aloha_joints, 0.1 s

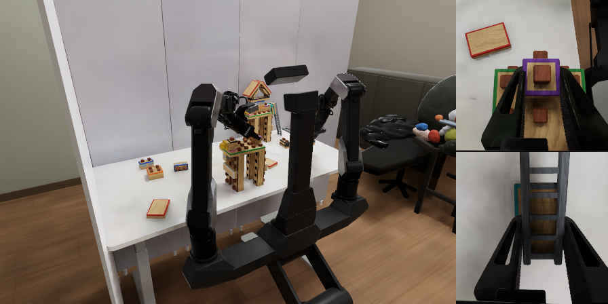R joints -20 101 -56 21 7 -17, 320 -423 73, 38 -1 -93, -2 -100 0, 31. L joints -44 102 -78 24 -35 36, 225 -16 206, -4 -80 -60, -100 6 -1, 31. Camera -638 602 613, 79 -45 -41, -49 -87 0
[-0.774, 1.779, -1.364, 0.414, -0.608, 0.634, 0.31, -0.344, 1.761, -0.978, 0.369, 0.126, -0.296, 0.32]

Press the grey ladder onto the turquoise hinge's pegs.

[-0.774, 1.779, -1.365, 0.414, -0.608, 0.634, 0.00, -0.313, 1.758, -0.959, 0.357, 0.115, -0.273, 0.00]
